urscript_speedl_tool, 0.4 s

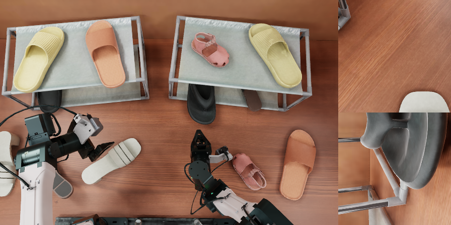R 107 877 167, -1 33 94, 4 94 -33, 36. L -211 770 159, 64 63 43, 58 -4 -81, 93. Camera 969, 0 96 28, 100 0 0

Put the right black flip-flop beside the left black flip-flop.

speedl(in_tool([0.009, 0.007, -0.006, -0.02, 0.01, 0.08]), a=5) # right
rq_move(157) # right
speedl(in_tool([0.011, 0.011, 0.003, -0.03, 0.00, 0.03]), a=5) # left
rq_move(0) # left
